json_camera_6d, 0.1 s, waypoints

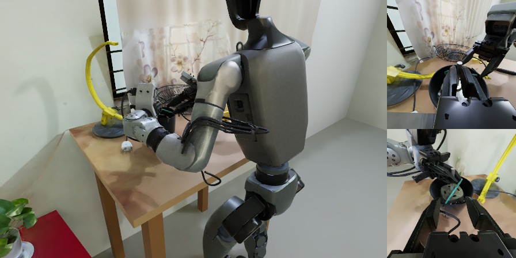R -67 -67 837, -83 50 -23, -47 -42 78, 46. L -110 -73 813, 25 -38 89, 97 10 -22, 8. Camera 461, 0 -88 -47
{"right": {"position": [-0.067, -0.067, 0.837], "rotation": [-0.297, -0.755, -0.585, -0.466, -0.420, 0.779], "gripper": 0.046}, "left": {"position": [-0.110, -0.073, 0.813], "rotation": [0.009, -0.920, -0.391, 0.969, 0.104, -0.224], "gripper": 0.008}}

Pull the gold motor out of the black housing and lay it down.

{"right": {"position": [-0.065, -0.064, 0.839], "rotation": [-0.326, -0.750, -0.575, -0.459, -0.406, 0.790], "gripper": 0.045}, "left": {"position": [-0.107, -0.073, 0.816], "rotation": [0.015, -0.926, -0.378, 0.968, 0.107, -0.225], "gripper": 0.000}}
